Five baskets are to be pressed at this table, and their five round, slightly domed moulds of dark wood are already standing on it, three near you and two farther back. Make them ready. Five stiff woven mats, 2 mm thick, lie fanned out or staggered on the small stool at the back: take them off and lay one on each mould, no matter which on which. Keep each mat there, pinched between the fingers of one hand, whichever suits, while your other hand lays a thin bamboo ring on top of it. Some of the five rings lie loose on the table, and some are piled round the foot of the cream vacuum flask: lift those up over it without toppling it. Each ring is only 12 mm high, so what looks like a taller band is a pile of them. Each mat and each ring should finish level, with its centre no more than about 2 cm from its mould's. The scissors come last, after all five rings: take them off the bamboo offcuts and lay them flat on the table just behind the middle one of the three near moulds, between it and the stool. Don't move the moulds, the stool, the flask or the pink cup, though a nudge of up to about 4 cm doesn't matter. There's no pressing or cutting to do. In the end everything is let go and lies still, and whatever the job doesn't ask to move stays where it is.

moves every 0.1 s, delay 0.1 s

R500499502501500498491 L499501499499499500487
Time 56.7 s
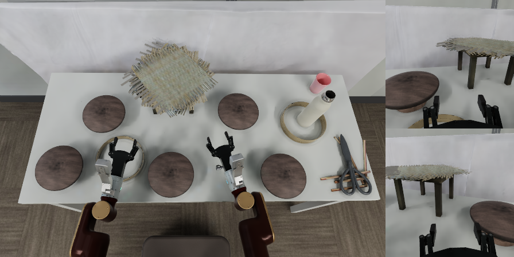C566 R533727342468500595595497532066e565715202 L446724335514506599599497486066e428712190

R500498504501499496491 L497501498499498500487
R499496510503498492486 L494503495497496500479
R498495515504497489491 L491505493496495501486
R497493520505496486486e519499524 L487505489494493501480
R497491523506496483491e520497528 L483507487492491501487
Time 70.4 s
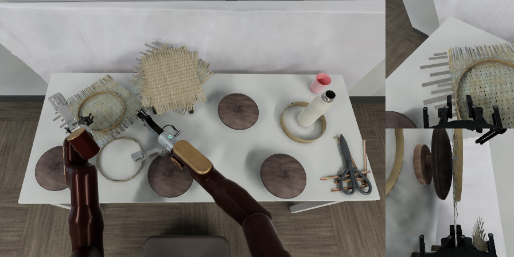C566 R454728365429511569493401509008e551693263 L400720352457567560581499559026e431710239

R499497499501500500519 L513493480502500501500
R500497499501500500527 L513497478
R501498500500500500518 L514499477502500502500
R503500497500500500511 L514500477
R504499495499500499500 L513502477501500501500
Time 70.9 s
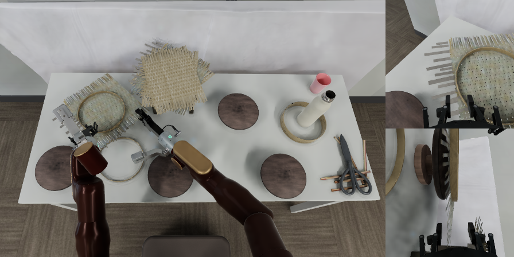C566 R455727364429511569492401508047e553693264 L407718341456565562581499559029e436714230

R510500489498500498495 L513502477501500501500
R514497484497500498495 L513503477501500502500
R518495478498499499487e538502494 L513504477
R518489474499498500490e540501492 L512506477501500501500
R520488473501497500494 L510508477
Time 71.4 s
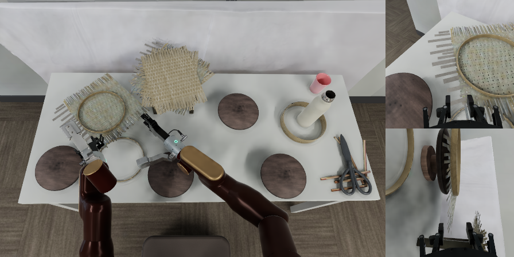C566 R462726357429516569489401512037e565694261 L413719330454562563581500559029e438716218

R521484475502497502500 L510511477501500501500
R526484482503497503500 L508514479
R529482488503496504500 L507517480e503498471
R532484495503496504500 L504518483500500501500e504498474
R533485500504497504500 L503520485
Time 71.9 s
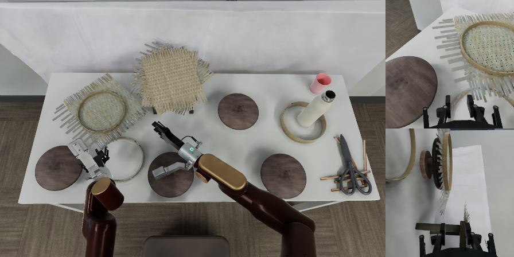C566 R474719348424510564492401507034e583694256 L417725320453560564581500559029e437716204

R534488505503498504500 L501519488
R534490508502498503500 L500518491
R535491513502497502500 L499515493
R535491516502497502500 L499514494499501501500
R535493519502498502500 L499512495
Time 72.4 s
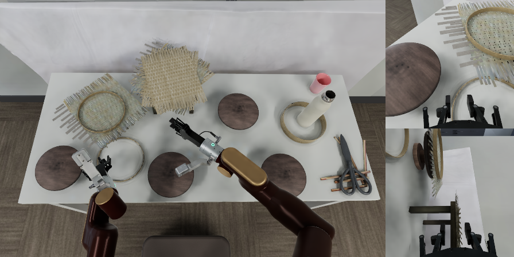C566 R490715350420504559498400503034e593689254 L417733315453560564581500559029e436714196

R533494519501498501500 L499512495
R533495521501498500500 L499510496
R533494522501498500500 L499509497
R532496521501497500500 L499509497
R531495520501497501500 L499511496
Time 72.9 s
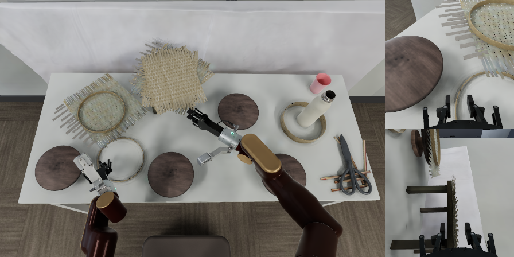C566 R506713359416502554499400502034e594685257 L417738313453560565581500559029e434713193

R518497513 L500508497
R515498511 L500503498
R514498510500498500500
R512498509
R510497508501499500500
